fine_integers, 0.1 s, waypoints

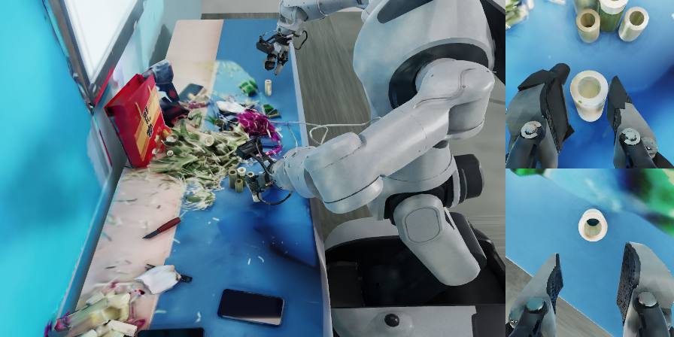R 301 -599 103, 32 27 -91, 65 -76 0, 42. L 381 34 87, 46 -55 -70, -76 -65 0, 25. Camera 388 916 942, 0 -74 -67, -100 1 -1
30090,-59931,10274,-27512,-10062,-6052,4232,38082,3359,8680,23836,-11053,10086,2516

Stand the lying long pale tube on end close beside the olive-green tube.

30045,-59889,10201,-27491,-10075,-6125,4300,38239,1627,8653,22861,-10601,11387,1532
